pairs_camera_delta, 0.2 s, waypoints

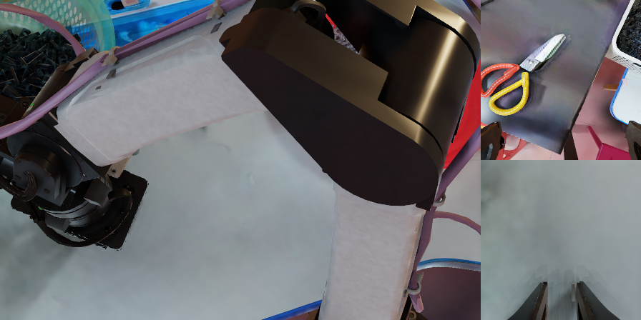R -140 45 846, -3 18 98, 93 37 -3, 20. L -394 166 367, -48 18 86, 65 -58 49, 90. Camera 765, 15 -54 -83

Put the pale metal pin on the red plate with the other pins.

R: position x=+11 y=+9 z=+3 rotation rx=+0.7 ry=+2.0 rz=-0.7 grip=+1 | L: position x=+0 y=+0 z=+0
